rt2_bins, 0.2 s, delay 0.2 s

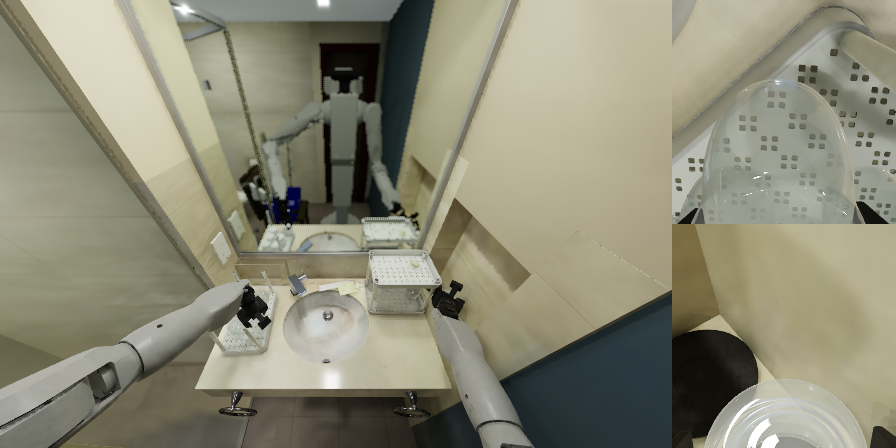R 651 -464 166, 70 -54 -48, -62 -79 -1, 69. L 546 413 150, -2 1 -100, -79 62 2, 59. Base. Camera 153 61 983, 79 1 -61, 0 -100 0

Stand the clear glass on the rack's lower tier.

0 123 132 139 127 127 130 58 143 98 137 121 126 128 124 128 128 128
